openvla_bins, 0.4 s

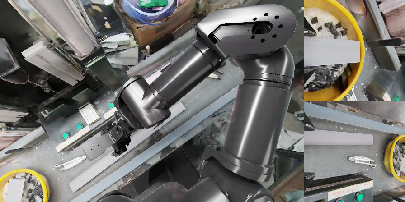R -167 171 576, -51 50 70, -57 -81 16, 69. L -568 434 590, 2 -51 86, 100 3 0, 50. Camera 759, 0 -20 -98

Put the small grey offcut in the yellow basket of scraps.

128 128 128 128 128 128 167 128 131 144 128 128 128 77
